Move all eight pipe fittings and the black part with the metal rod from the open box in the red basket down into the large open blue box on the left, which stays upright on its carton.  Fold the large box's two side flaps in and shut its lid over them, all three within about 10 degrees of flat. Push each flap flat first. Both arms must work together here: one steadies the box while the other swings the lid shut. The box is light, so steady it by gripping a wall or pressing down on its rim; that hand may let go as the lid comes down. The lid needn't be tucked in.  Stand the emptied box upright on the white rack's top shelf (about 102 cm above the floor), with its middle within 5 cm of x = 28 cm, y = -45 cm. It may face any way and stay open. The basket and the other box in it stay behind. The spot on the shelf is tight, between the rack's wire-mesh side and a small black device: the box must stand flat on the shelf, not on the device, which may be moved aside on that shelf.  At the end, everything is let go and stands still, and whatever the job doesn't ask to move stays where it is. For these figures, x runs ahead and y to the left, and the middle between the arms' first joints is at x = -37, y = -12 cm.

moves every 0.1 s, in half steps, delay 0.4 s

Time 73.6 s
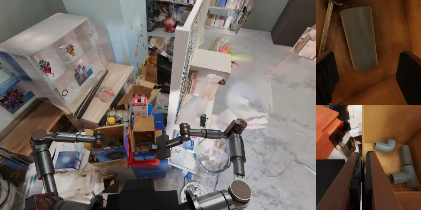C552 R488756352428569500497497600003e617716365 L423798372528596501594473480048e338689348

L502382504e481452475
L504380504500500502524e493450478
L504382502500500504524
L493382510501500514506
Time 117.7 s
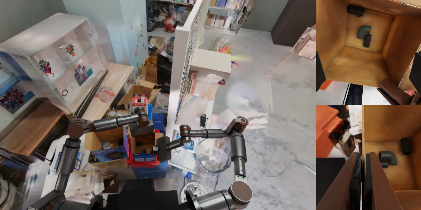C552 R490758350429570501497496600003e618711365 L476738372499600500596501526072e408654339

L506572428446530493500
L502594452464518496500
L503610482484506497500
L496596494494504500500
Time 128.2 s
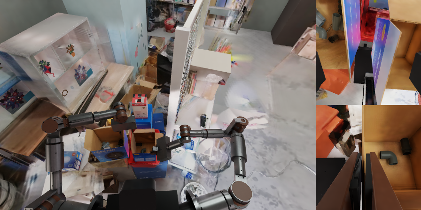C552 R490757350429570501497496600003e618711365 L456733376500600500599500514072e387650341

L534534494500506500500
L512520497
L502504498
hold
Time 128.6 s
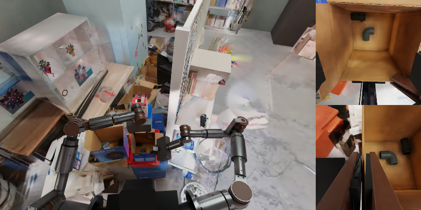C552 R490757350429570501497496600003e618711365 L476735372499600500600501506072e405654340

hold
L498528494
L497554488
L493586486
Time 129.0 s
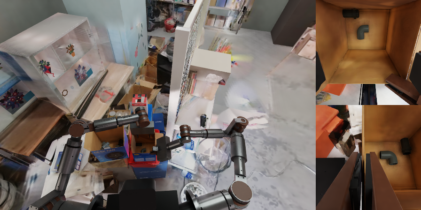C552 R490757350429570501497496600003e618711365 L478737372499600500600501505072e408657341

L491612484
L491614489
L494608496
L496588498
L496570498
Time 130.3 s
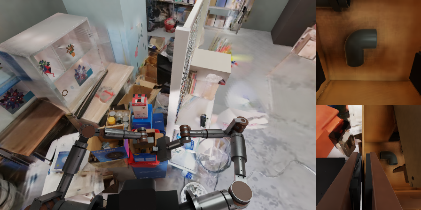C552 R490758350429570501497496600003e618711365 L476787369498600500600502506072e411676349

hold
hold
hold
hold
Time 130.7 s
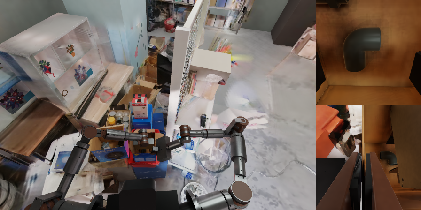C552 R489757350428570501497496600003e618711365 L475789368497600500600503504072e412680349

L500516502498504498500
L500532504498508498500
L498536502
L498534500
L498532500
L498532500
L500500500
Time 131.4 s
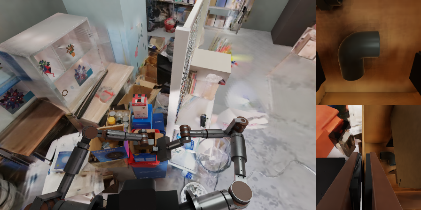C552 R490758350429570501497496600003e618711365 L476794369498600500600502502072e412683350

R502496498 L500500500
R502496498 L504496502
L500494500
hold
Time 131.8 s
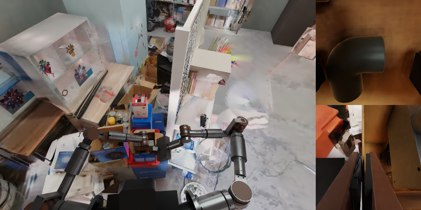C552 R489758350428570501497496600003e618711365 L475798369497600499600503501072e413686350

hold
hold
L504502500500498498500
L510502501
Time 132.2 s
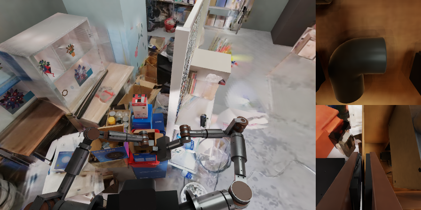C552 R489757350428570501497496600003e618711365 L475797370497600500600503501072e413686350

L506506500
L500512500
L500508500500498498460
L500502500500498498460
L500500500500500500460
L500500500500500500460
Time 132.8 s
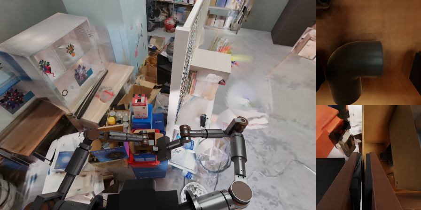C552 R489757350429570501497496600003e618711365 L476798370498600499600502502072e413686350

L500500500500500500460
L500500500500500500460
hold
hold
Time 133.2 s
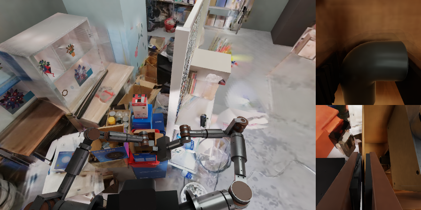C552 R489758350429570501497496600003e618711365 L477799369499600499600501502045e413686350

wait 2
L500478500
L502456500
L502442502
L502436500
L502424500
L500414500500498500490
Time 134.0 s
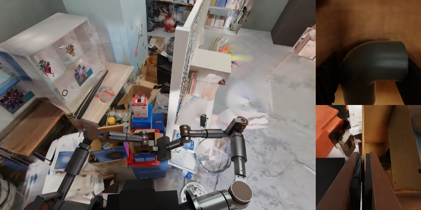C552 R489758350429570501497496600003e618711365 L477795370499600500600501502045e412684350

L502402502
L504392502
L504382502
L504376500
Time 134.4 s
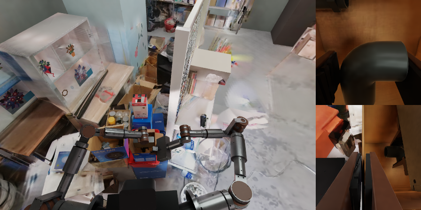C552 R489758350429570501497496600003e618711365 L476779369498600499600502503045e410674348

L502376500502498498490
L496376502502496496490
L454404504504494494490
L416432504506494492490
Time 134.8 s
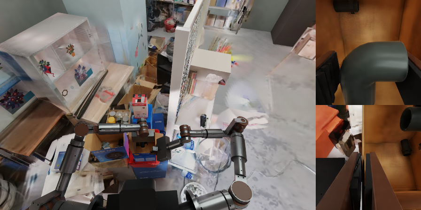C552 R489758350429570501497496600003e618711365 L477754369498600499600502503045e406662344

L390464504504494494490
L380488506504494494490
L376498506504494494490
L372498505504494494490
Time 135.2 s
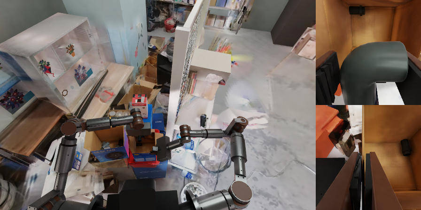C552 R489758350429570501497496600003e618711365 L467733369501600501600499507045e393652341

L378496506502494494490
L384498502502494494490
L414500504502494494490
L440500503
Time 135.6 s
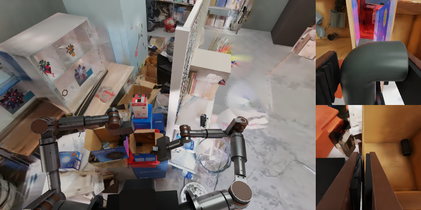C552 R489758350429570501497496600003e618711365 L441731370506600505599494510044e366648339

L470500502
L494500500
hold
hold
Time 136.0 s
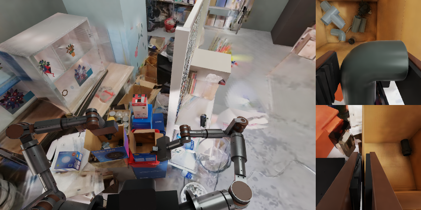C552 R489758350429570501497496600003e618711365 L421731371509599507599490514044e345650335

L500524500
L500550500
L500584500
L498608500500502500490
L496618496
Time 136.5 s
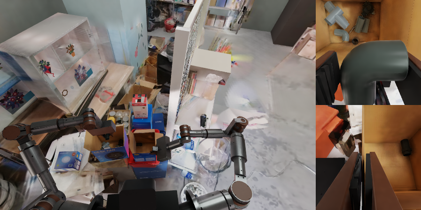C552 R489758350429570501497496600003e618711365 L420733371509599507599490514044e343652335

L496620496
L496622496
L498622496
L496616496
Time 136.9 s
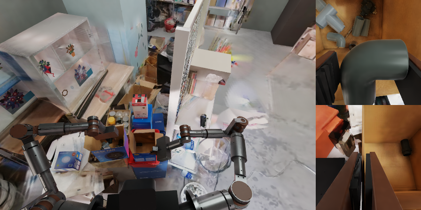C552 R489758350429570501497496600003e618711365 L421754371510599508599489513044e344660340

L496610496
L496584496
L498560496
L498546498e499542510
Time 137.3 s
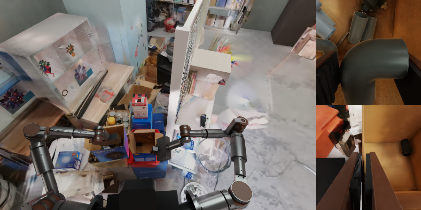C552 R489758350429570501497496600003e618711365 L420782372510599508599489513044e346673347

L498538498e498540508
L500522496500500500514
L500506498500500500514
L500500500500500500509
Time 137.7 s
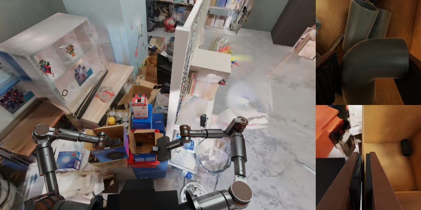C552 R489757350429570501497496600003e618711365 L420794371509599507599490513044e348680351

hold
hold
hold
L500476500
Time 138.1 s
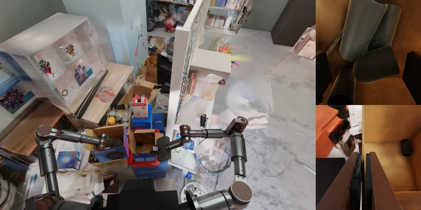C552 R489757350429570501497496600003e618711365 L420797371509599507599490513060e348684352

L500454500
L502424502
L500400502
L502388504
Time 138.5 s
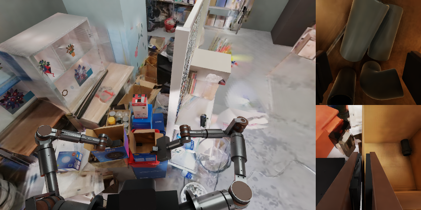C552 R489757350429570501497496600003e618711365 L420795371509599507599490513059e348682351

L504386502
L502382502500500500513
L502384504498500502513e493454474
L495386514496498504500e501458478
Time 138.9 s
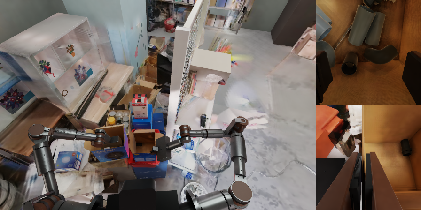C552 R489757350429570501497496600003e618711365 L420776370509599507599490513059e345672347

L487390519496498506500
L472406537496500506500
L461422552494500506500
L468448540496498504500
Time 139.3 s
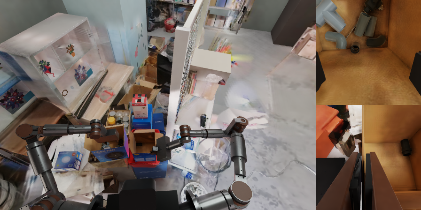C552 R489757350429570501497496600003e618711365 L419751372506600504599493514072e344661341

L476466529498498502500
L489484515
L500498504
hold
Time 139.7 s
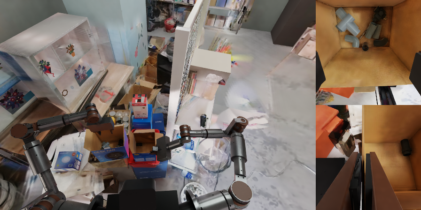C552 R489757350429570501497496600003e618711365 L412734380502600501599497514072e345656338

hold
R510504501500500508498
R520510501499500516498
R528522503497500528498 L522500497
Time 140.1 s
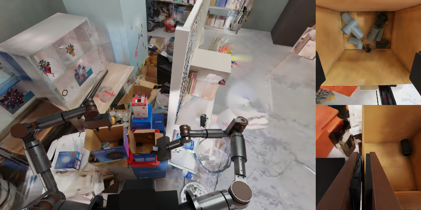C552 R489757350429570501497496600003e620712364 L410732382502600500599498514072e346655338

R532532502496500536498 L544500494500502500500
R536542504496502536498 L575500490500504500500
R532544502494502536498 L599502485500504502500
R570534502493502518498 L609502484500506502500
R608518506494504502498 L613502484502506502500
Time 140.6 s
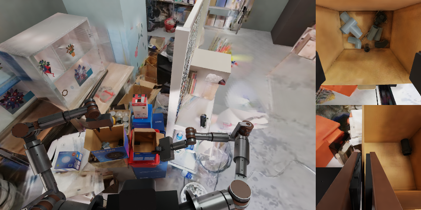C552 R494759351415553500497494600003e633720357 L415732381501600500599499514072e351654340

R518506503 L611502484500504502500
R420506498 L613502484500506502500
R424480494505496484498 L613504484
R462464492504496466498 L613504480500506500500
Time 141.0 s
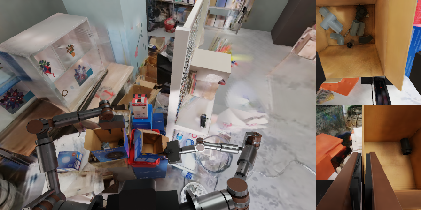C552 R508765352408539499497495600003e645729347 L437732378500600501599500511072e369652342

R470454504508498462498 L607504484
R466460502506498462498 L601506485500504502500e607514480
R470470500506498470498 L565522489e573516486
R474478499505498480498 L530536494500504502500
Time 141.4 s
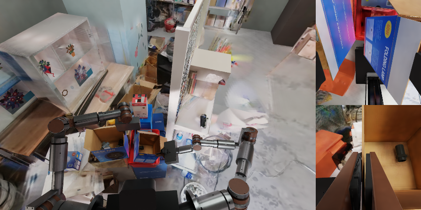C552 R496763351416555500498498600003e633719356 L465732375500600501600499508072e394653342

R484490499502500492498 L510522497
R492496500 L502506498
hold
hold
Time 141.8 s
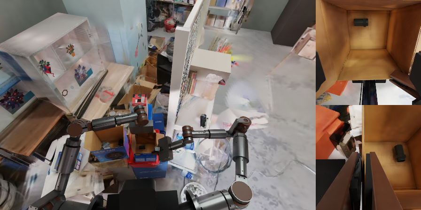C552 R491759350429570501497496600003e621708364 L477736373499600500600501505072e407656341

hold
R510504501498500508498 L500484500
R520508501497500518498 L500470500
R528522503497500528498 L502468500
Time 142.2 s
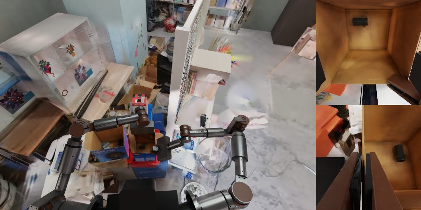C552 R490758350429570501497495600003e621708364 L477737373499600500600501505072e408657341

R534532504496500536498 L502468500
R536540502496502538498 L500474500
R534544502494502536498 L500480500
R562532503495502518498 L502486500
R588518505496504504498 L502490500
